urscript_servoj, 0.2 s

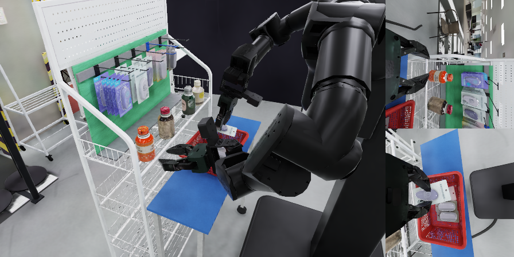R joints -55 -36 96 -110 47 0 74, 343 -56 14, 17 0 -99, 12 99 2, 38. L joints 1 72 -64 -111 50 -33 46, 415 314 87, 96 0 -30, 0 -100 0, 50. Camera 50 872 618, 36 -76 -54, -91 -42 0
servoj([-0.9578, -0.6275, 1.6744, -1.9119, 0.8119, -0.0046, 1.2953]) # right
rq_move(146) # right
servoj([0.0228, 1.2513, -1.1181, -1.9354, 0.8741, -0.5756, 0.8021]) # left
rq_move(112) # left

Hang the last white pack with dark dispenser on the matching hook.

servoj([-0.9811, -0.6305, 1.7006, -1.9142, 0.7976, 0.0119, 1.2845]) # right
rq_move(189) # right
rq_move(108) # left
